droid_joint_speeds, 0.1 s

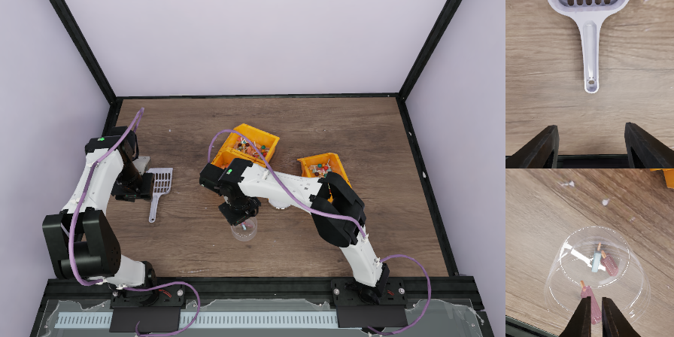R joints 60 121 99 -69 0 25, 199 45 81, -1 -2 -100, 58 -82 1, 7. L joints 5 85 67 -73 0 6, 240 332 135, -2 0 -100, 0 -100 0, 45. Camera -167 4 965, 52 1 -86, -1 -100 -1

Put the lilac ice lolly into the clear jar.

[0.01, 0.05, -0.18, 0.23, 0.00, 0.00, 1.00, 0.00, 0.00, 0.00, 0.00, 0.00, 0.00, 0.48]
